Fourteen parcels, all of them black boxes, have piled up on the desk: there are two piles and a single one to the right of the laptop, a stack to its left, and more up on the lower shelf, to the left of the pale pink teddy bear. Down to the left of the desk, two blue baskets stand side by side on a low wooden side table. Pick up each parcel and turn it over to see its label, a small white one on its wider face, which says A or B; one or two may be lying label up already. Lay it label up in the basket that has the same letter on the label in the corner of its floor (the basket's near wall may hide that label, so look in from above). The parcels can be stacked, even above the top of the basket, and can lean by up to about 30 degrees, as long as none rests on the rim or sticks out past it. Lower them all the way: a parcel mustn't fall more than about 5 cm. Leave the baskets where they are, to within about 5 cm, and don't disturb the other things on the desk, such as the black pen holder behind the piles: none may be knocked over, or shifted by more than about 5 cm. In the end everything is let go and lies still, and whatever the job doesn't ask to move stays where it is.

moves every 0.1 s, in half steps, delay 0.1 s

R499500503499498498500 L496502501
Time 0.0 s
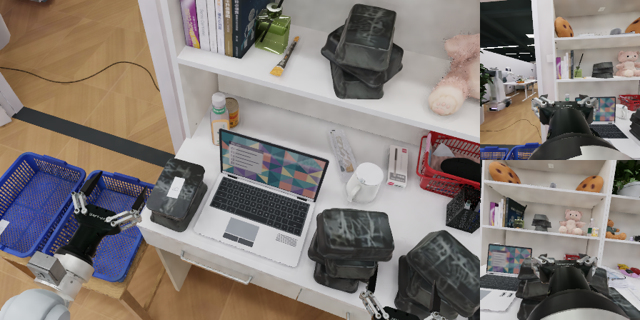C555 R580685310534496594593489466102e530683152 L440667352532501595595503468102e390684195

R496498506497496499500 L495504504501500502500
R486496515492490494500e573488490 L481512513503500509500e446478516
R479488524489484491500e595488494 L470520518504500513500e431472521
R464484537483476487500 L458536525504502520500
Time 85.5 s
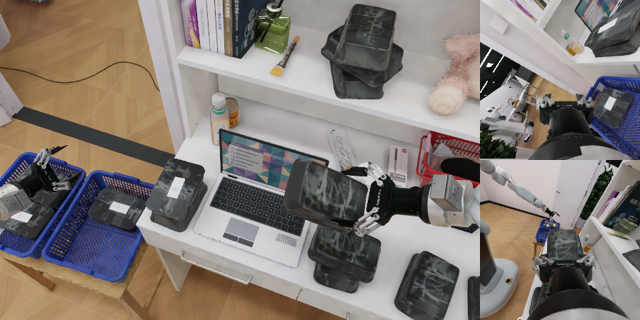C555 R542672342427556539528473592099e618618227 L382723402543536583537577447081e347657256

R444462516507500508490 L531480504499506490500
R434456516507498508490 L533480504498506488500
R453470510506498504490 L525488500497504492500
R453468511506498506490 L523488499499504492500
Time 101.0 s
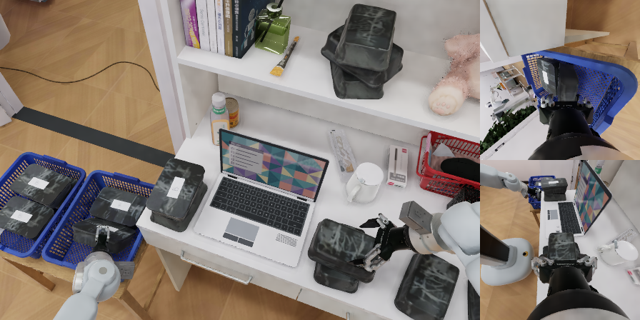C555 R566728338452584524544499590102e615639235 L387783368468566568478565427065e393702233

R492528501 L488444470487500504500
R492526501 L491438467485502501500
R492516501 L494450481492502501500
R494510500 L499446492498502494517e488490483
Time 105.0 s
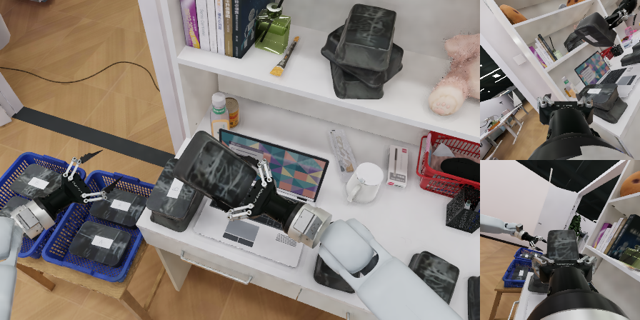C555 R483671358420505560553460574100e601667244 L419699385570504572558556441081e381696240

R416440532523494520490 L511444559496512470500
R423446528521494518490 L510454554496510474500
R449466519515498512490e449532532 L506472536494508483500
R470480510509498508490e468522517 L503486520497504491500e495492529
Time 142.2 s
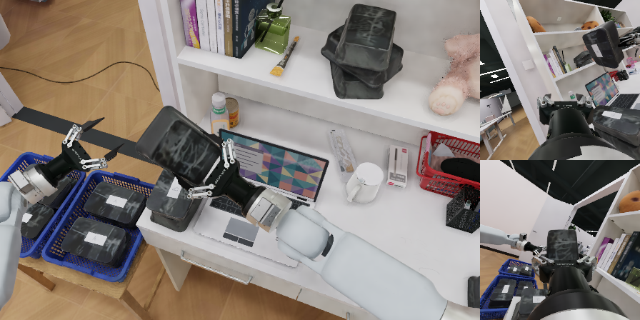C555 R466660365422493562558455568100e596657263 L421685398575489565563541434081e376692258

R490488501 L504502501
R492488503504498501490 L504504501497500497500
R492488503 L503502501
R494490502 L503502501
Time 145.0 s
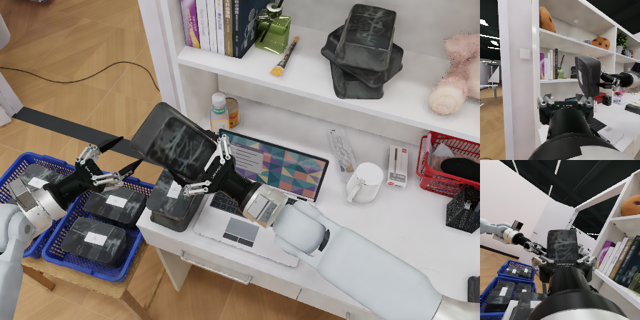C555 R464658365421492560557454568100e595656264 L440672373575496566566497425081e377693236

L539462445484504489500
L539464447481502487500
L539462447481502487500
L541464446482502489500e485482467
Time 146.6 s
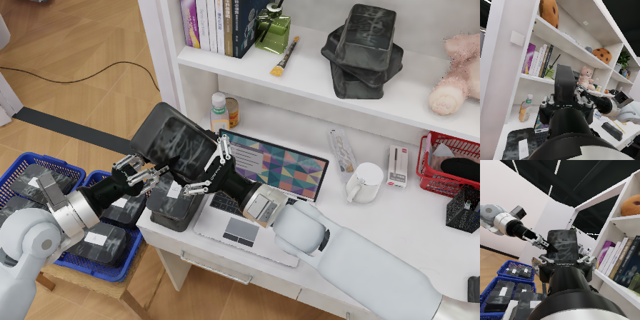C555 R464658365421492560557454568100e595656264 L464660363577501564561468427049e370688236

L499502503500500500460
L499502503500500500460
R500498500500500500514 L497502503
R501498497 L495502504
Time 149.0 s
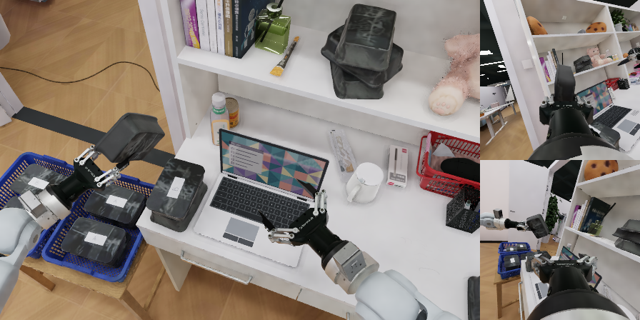C555 R517678347447522582578475557101e616645219 L433680382570492571570532436049e363682238

R566538484484514497500 L467518515520496510490
R566540482484514497500 L466520518520494510490
R566538482484514497500 L466522518518494511490
R566540482484514497500 L468522513515494512490
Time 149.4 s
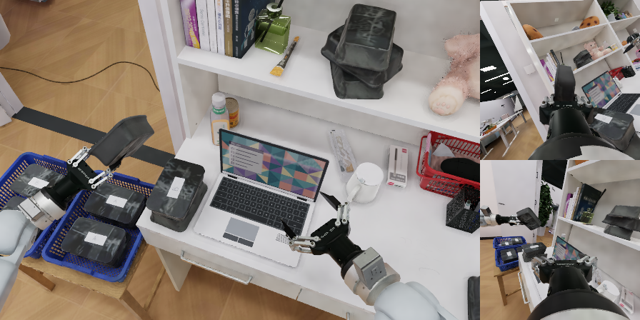C555 R530684344456532584583479552101e617640211 L426684385568488572567548444049e365684240

R568540482484514497500 L470524512511492515490
R568540482484516497500 L473522509511494515490
R568540482484516497500 L477522506505492515490e516514491
R566540482482514497500 L480530503500488519490e516514480
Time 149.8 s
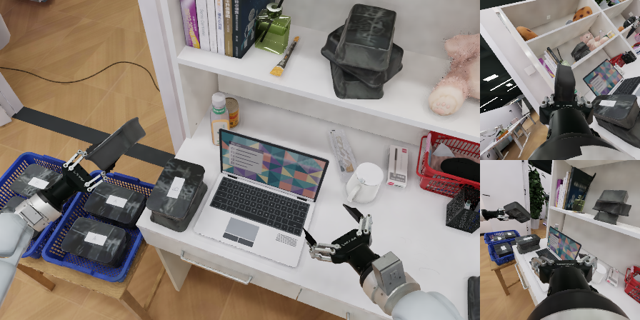C555 R543691341465541584588483545101e617636205 L420691387566490574563560451049e366685240

R568538482482514497500 L487528498500490519490
R572536482484516497500e496490470 L487526498499490517490
R571534480487516498500e497490472 L484528497498488520490
R568538477487514498500 L488528496498488520490
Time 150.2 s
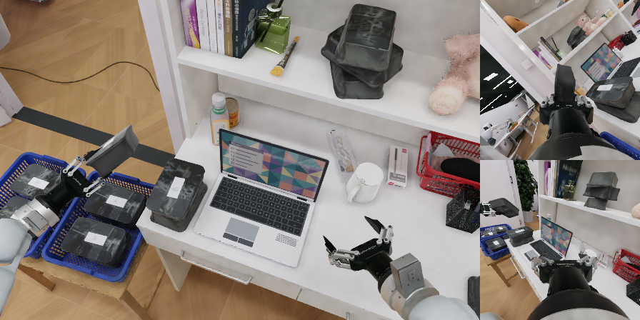C555 R556697338474550582592487538101e617633199 L416699387560501580557569455049e368686236

R571538472487514498500 L489526497497490518490
R570532468487514500500 L489528497497490518490
R568532465488514502500 L488528496498490520490
R568532463490514501500 L490528495498490520490
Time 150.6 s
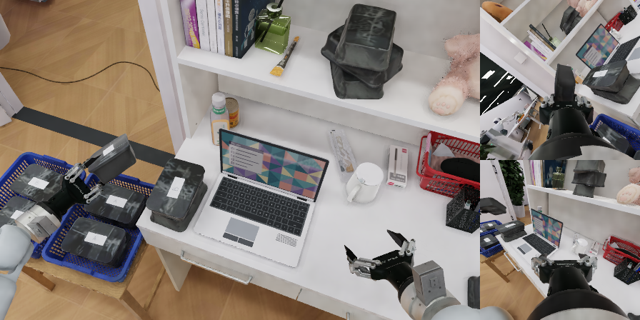C555 R569702333481556580595489530101e616628194 L412707387552512584549576458049e368686233

R569532460490514501500 L491528497498490520490
R566532459490514501500 L492530496497490518490
R567532461490516501500 L491530497497490518490
R566532459488516502500 L491532497498490520490
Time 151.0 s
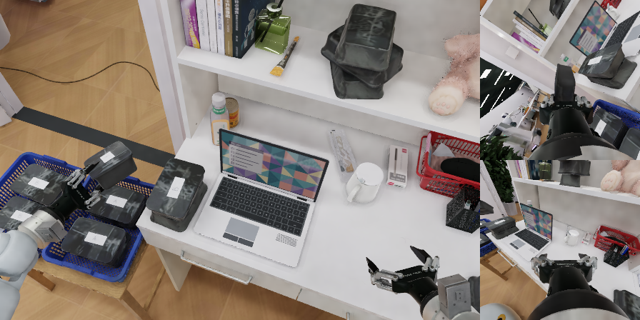C555 R581707326488560579597492521101e615623188 L409714387543522588540582460049e368685230

R567530461490514501500 L491530497498488520490
R569530460490514501500 L492532496497488518490
R568532458488514502500 L494530496497490518490
R568530458490514501500 L492532496496490518490
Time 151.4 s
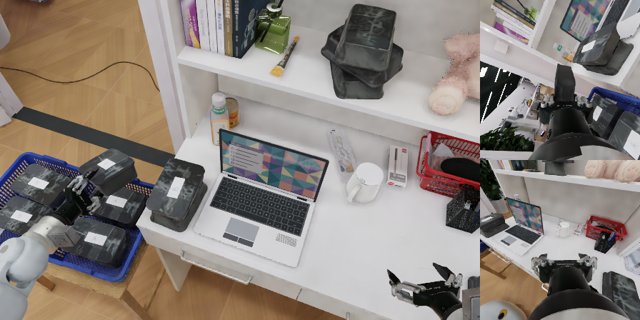C555 R594711319494565576599495512101e613618184 L405722386530530591530587461049e369686228

R568532458490514501500 L492530496498490520490
R568532456490514501500 L492530496498490520490
R568530458490514501500 L491532499497490518490
R568530458491516503500 L492530501497490518490
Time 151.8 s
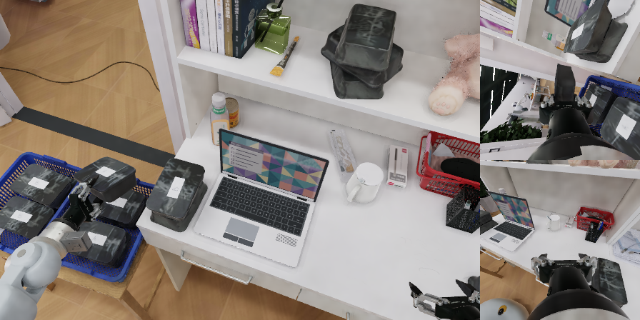C555 R606715312500569572600497503101e612615181 L401730386518536592519590461049e370687228

R568530458489516504500e498478501 L491534499496490520490
R568530456488514502500e499478503 L491534497496490520490
R570528458489514499500 L491534497497488518490
R570528458490514501500 L489536497497488518490
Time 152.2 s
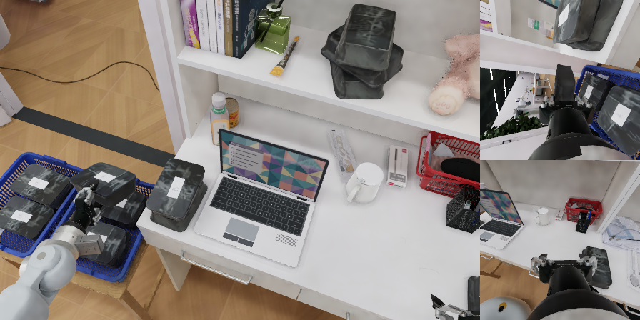C555 R620720304506574567600499492101e612611181 L398738385502540592507591460049e372689230

R568528456490514501500 L491538499496490518490
R569530454490514501500 L489536499496490518490
R567530454490514501500 L489536499497488518490
R569528454488514502500 L489538497497488518490
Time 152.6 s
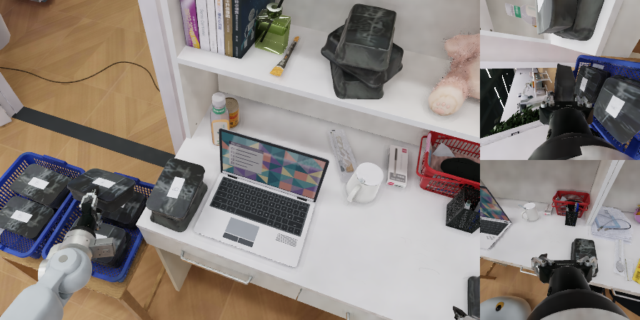C555 R631724298510577563599500485101e611610181 L395745385490541591498591458049e375691233

R542520469492510501500 L497524497497494509490
R538516475494508500500 L498520501498496507490e542526494
R535520472492508503500 L496520506499494511490e555534494
R540520470492510501500 L498526501498494507490
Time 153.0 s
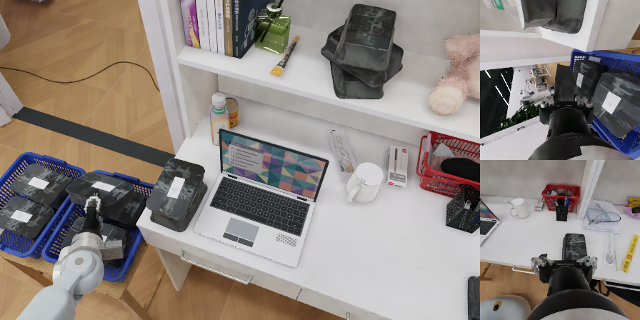C555 R640727293513580559598500478101e611610181 L393750385482541589490590457049e380695234

R525518479496506501500 L496512501499496504490
R520516483496504501500 L501510502499496503490e535518497
R520516483494506502500 L504510505e545522496
R518514484494506502500 L501512504500498500490
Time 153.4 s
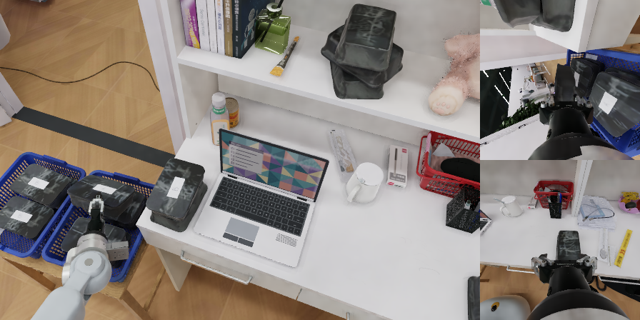C555 R645729290515581557597500474101e612611181 L393754385478541588488589455049e386699234

R516510486496504499500 L495506504501496502490
R516510486496504499500 L499506504501498502490
R515510489 L503506503501498502490e533514497
R513510489496504501500 L503506503e536516494
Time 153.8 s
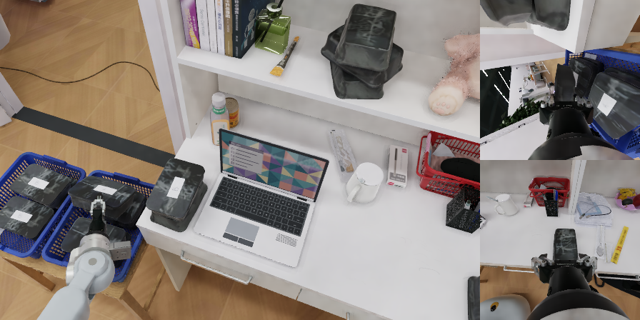C555 R648730289516582555596500472101e612611181 L392756386476541588487588455049e390701234

R513510489494504502500 L503508503
R509508491 L497500503
R504506494
R501506496 L503496501
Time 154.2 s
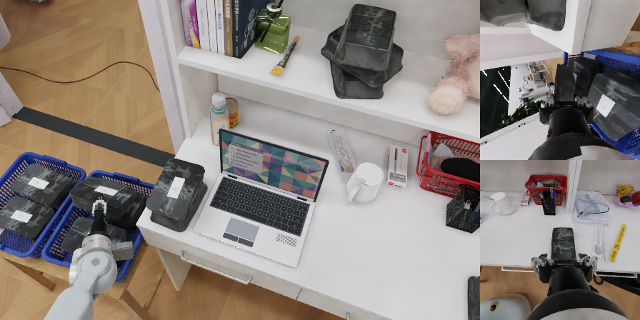C555 R650731288517583553595500470101e612612182 L392757386475541588487588455049e394702234

R501506496 L503496501
R503506495 L503496501
R503504495 L501496502
R501504496
R499504496
R499502498
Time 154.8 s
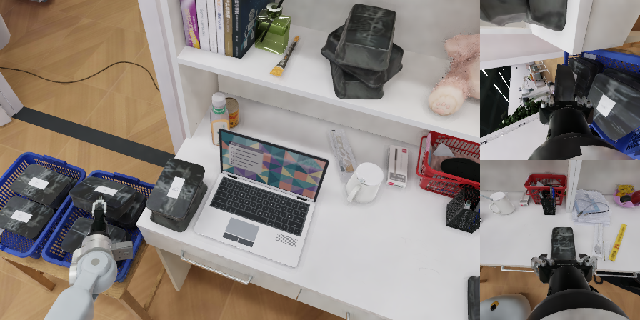C555 R650731287517583553595500470101e612612182 L393757386475541588487588455049e394702234

hold
R501504502 L501500502498500501490
R504504505 L501502504
R511516528 L507512521
R522528552 L511524532499500503490
R518520547 L508522523e525512525
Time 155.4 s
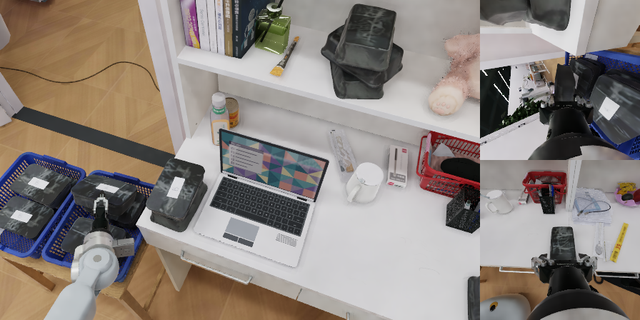C555 R651734290516584552595500470101e613616184 L393758389475541588487588455049e395703236

R520514542 L507522515e525510517
R524518547 L503520516
R515520546 L500512513501498502524
R513516532 L501510504499500503524
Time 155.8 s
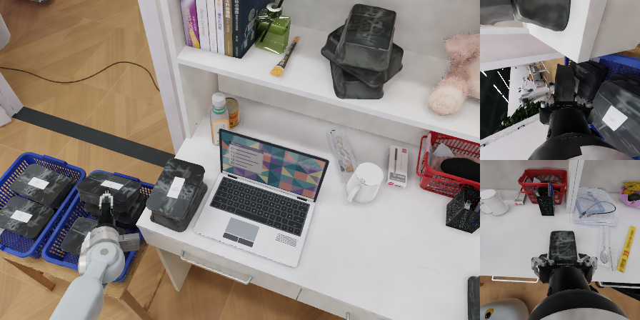C555 R654739299516584552595500470101e615625190 L395761393475541588486588455049e399705241

R511518515 L501506489498500501521
R508522510 L496496482498500501506
R504522507 L487484460
R501526502 L479470444
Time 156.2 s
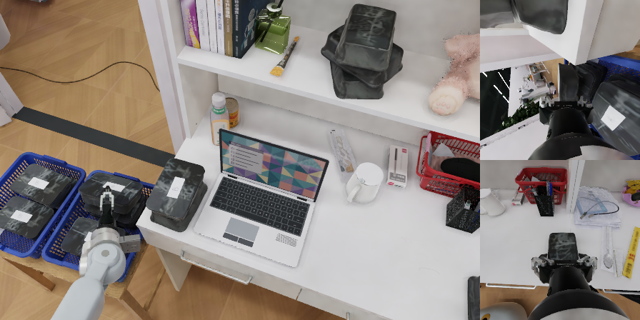C555 R656744303517584552595500470101e616630193 L395760391475541588486588455071e399704239

R503522501 L480468448
R502514499498500501460 L490456457500502494500
R503504501498500501460 L492448456500504487500
R500494500500500500460 L496444468501508485510
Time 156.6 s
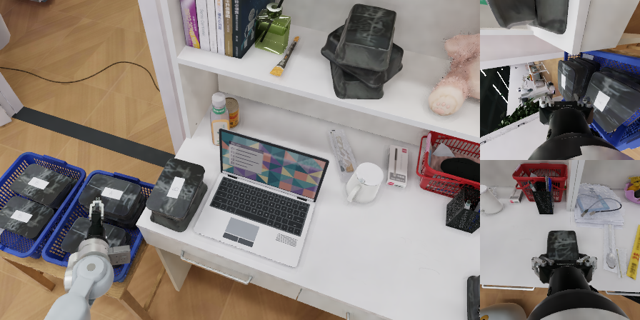C555 R656747303517584552595500469101e616632195 L392753381477542588489588454071e394701228

R498488501500500500460 L504448482501510483510
R494468502502496499460 L506460494501508485507
R493448504506494498490 L508474499501508485500
R481444513516488497490 L510488499499508485500
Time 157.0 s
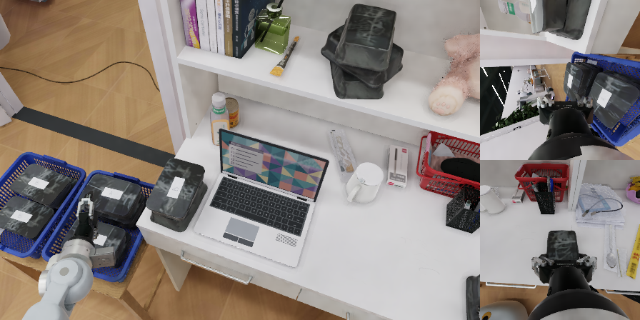C555 R655744302515584552596501471101e616630194 L394744378488544589497590456081e389697221

R464452518523480499490 L504488501500506487500
R449470511523476499490 L507488502499506485500e478488499
R444476510525474498490 L506490500499508485500e477488499
R439474514523476499490 L504490501501508489500
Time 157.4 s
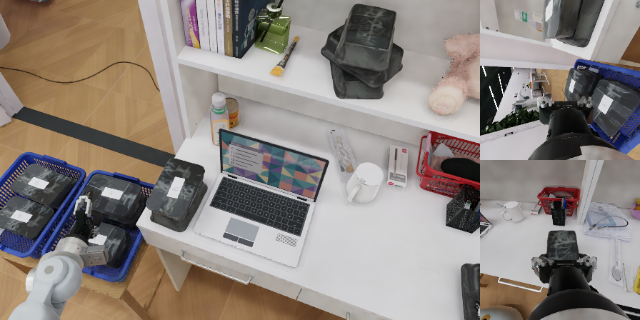C555 R647735307508573568599503486101e615625190 L396741378498544590506590456081e386696221

R442470515520478497490 L504492499499506490500
R454472515515484499490 L504494499499504492500
R456472515511486501490 L502496499500504494500
R450462521514484497490 L506498498497504492500
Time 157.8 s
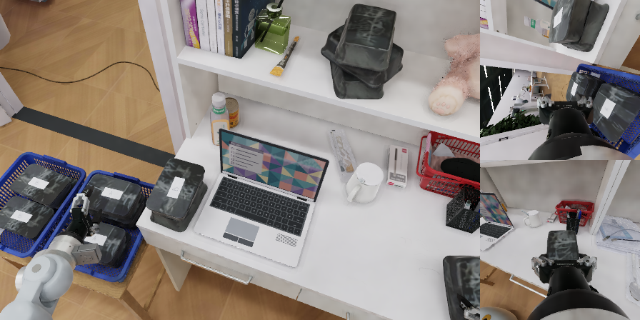C555 R636729310498564577600504500101e615622188 L397739378505543590511589457081e385694220

R442456523515484499490 L502496499497504492500
R463472515508490499490 L502498499498504494500
R465470516510490499490 L500500500498504494500
R453458524514486497490 L504500499499504492500
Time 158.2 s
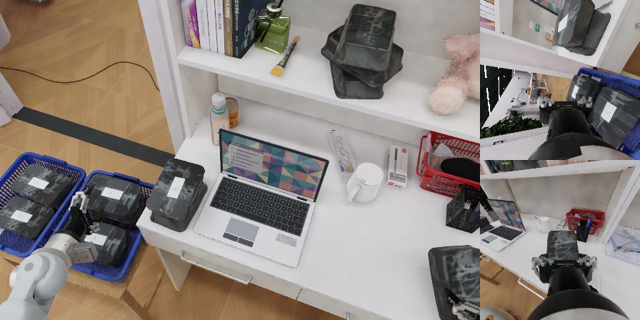C555 R627723314491557581600503509101e615621187 L399737379510543590515589456081e384694220

R443454525515484499490 L501498497499504492500
R461462522511488501490
R463462521510490499490 L499502498499502496500
R454454526514486497490 L504500499497504492500
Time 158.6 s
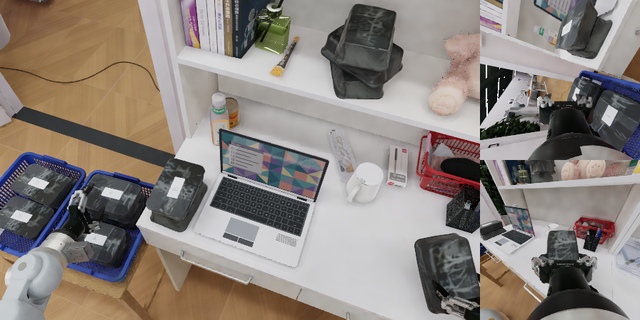C555 R617717318483551584598502518101e615621187 L400735379514541590518588456081e383694220

R442450530516484499490 L502500499497504492500
R463464521510490499490 L500500500
R458464520510488499490 L502502499498504494500
R448456526515486499490 L504498499499506492500
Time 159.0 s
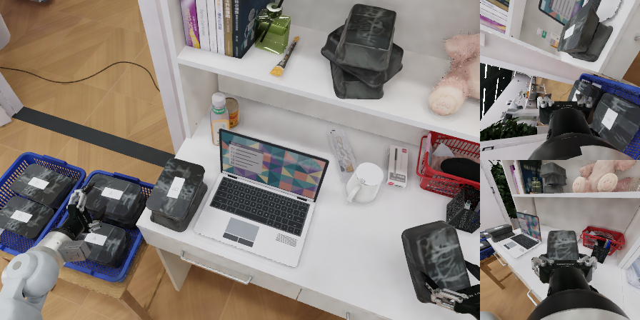C555 R608709322475544586596499528101e615621187 L402734379520541589522587455081e383694221

R441450530517484501490 L500498500499504492500
R456464521511488501490 L502502499498502494500
R459462522510488499490 L502502499496504495500
R449456525514486497490 L504496501497504492500
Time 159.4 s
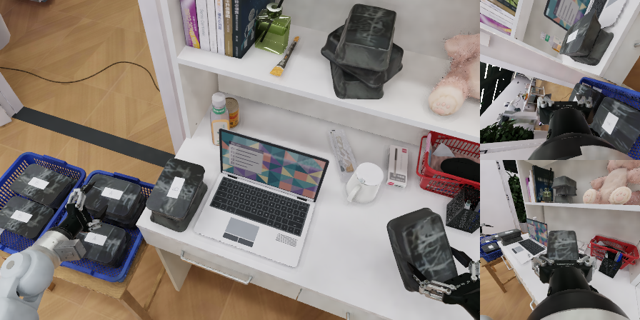C555 R599703326468538587593497535101e615622188 L402733379524540589526585455081e382693221

R439448531516484499490 L501494502500504494500
R456464521511488501490 L502502499499504496500
R458462520513488500490 L500500500498504494500
R451456523515486499490 L505494503499504492500
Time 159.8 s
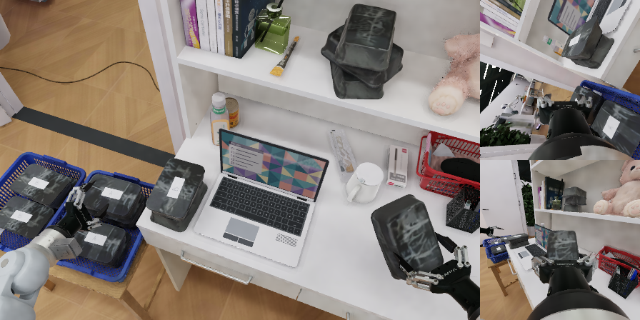C555 R589696330460531587590493543101e615625190 L403732379528538588529584454081e381693222

R440450529515484499490 L503492503499504492500
R458462520512488498490 L503498501498504494500
R458462520513488500490 L499496503498502494500
R449456523513486500490 L504492505497504492500
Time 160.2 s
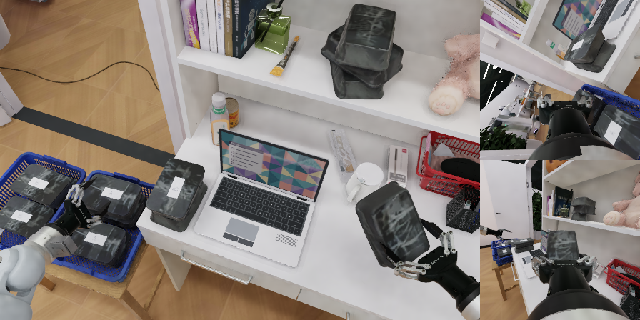C555 R580690334453524585585489551101e616628192 L404729380533536587533582454081e381693223

R442448530516484499490 L504488507497504492500
R460462520512490498490e499530509 L501492504
R460464520511490501490e499534509 L503494503501504496500
R449462519513486500490 L506488504499506492500
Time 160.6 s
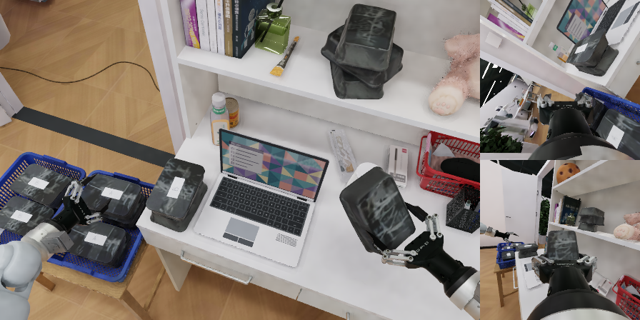C555 R570682339445517582581484557101e616633195 L405727381537534586536581453081e380693225

R441456524515484499490 L503488508497504492500
R465462520511490501490 L502492506499502496500
R465462520511490501490 L504494505498504494500
R453460524514488497490 L506490504499506492500
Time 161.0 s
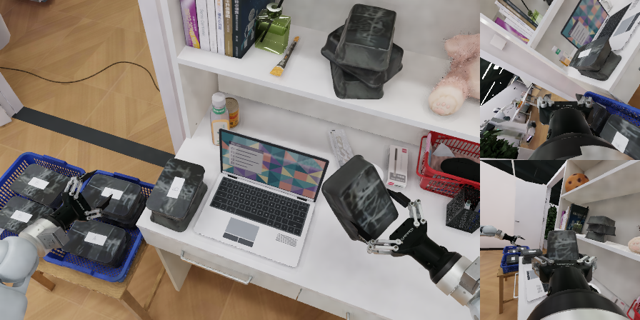C555 R560676342438511578575480563101e616639199 L407723382541532585539578452081e379693227

R441452526516486499490 L503486508499504492500
R465468516510490499490 L501496504498502494500
R463474516508492499490 L502492506498504494500
R450472521510492499490 L506486506499506490500e484494516
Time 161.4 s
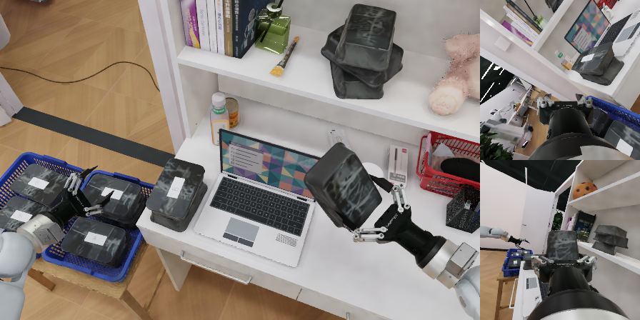C555 R551670346432506573569475567101e616645205 L408721384545530584542576451081e379693229

R449472517511492501490 L503486508499504492500
R448478513509494501490e491536522 L504488507497506492500
R437484515509496501490e487540525 L511482509498508488500
R424484513509494503490 L508476512499508485500
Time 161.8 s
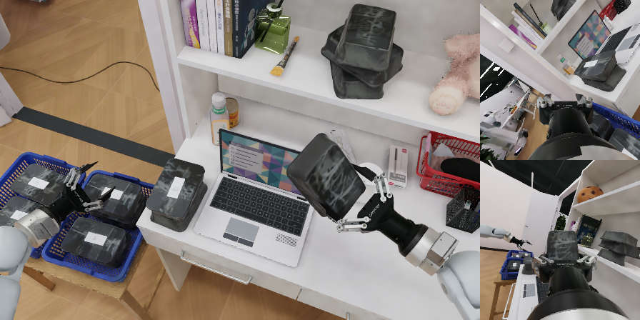C555 R541666350429502570567470568101e614651211 L410716385551526582546572449081e377692232

R423488511509494501490 L508480510497508486500
R426488512509494501490 L506478513498506488500
R426484512509494501490 L508476512499506485500
R426486512507494502490 L508478510499508485500
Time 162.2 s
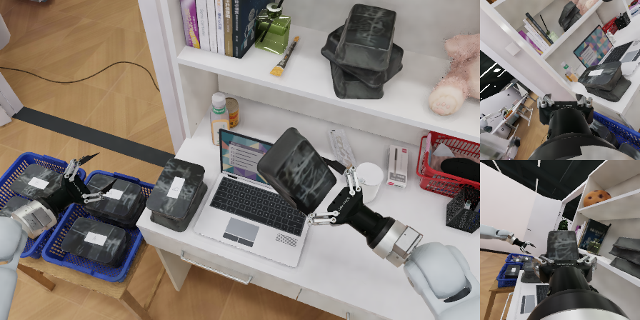C555 R526665353426497568565467569101e611659217 L412710388557520580552567446081e376693237

R425486510507494502490 L508480510498508488500
R426486512509496501490e472544537 L508480512498508488500
R426484512509494501490e468546538 L512478511499508485500
R426484512508494504490 L510480511497506486500
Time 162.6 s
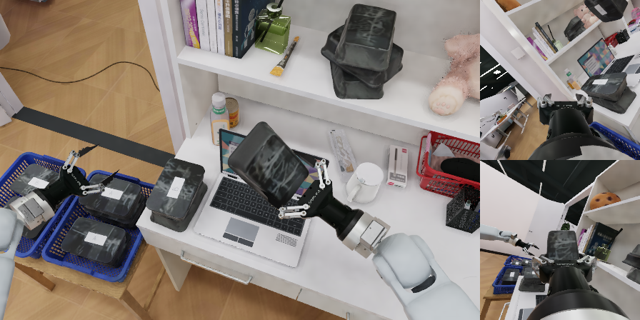C555 R511664356424493565563464569101e606666225 L414703390563512576556561444081e375693242

R431488515509496501490 L510482511497508486500
R431490515509496501490 L510480511497508486500
R431488515509496501490 L510482511497508486500
R431488515507496502490 L512480511499508485500
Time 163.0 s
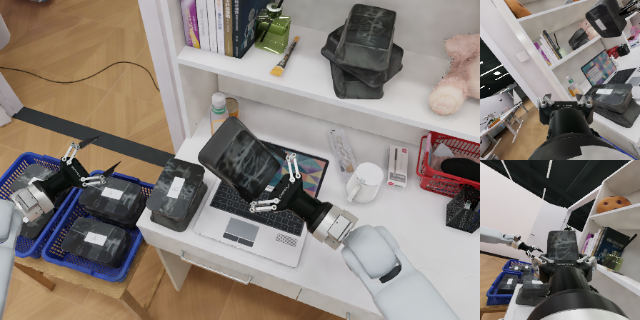C555 R497662358422489562561461569101e600673234 L416698393568505573559554441081e375693247

R429488515507496502490 L510480511500508487500
R429488515508494499490 L509480509498508488500
R429488513508494499490 L510478511497508486500
R437488515507496502490e455528536 L510482511498506488500
